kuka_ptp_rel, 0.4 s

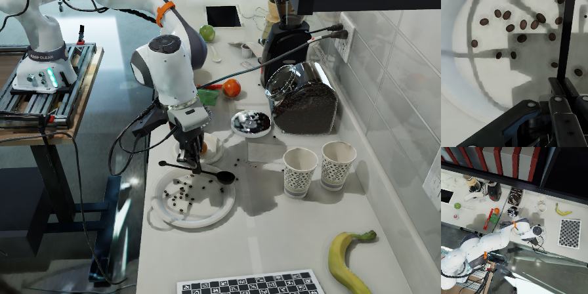R joints -43 49 -11 -78 17 134 -40, 502 -592 81, 16 -7 -99, 36 93 -1, 6. Camera 505 -1374 808, 6 76 -64, 100 -7 0

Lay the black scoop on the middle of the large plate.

PTP_REL {A1 -1.85, A2 1.39, A3 0.35, A4 -0.58, A5 0.93, A6 1.85, A7 -2.57}
GRIP(0.1)
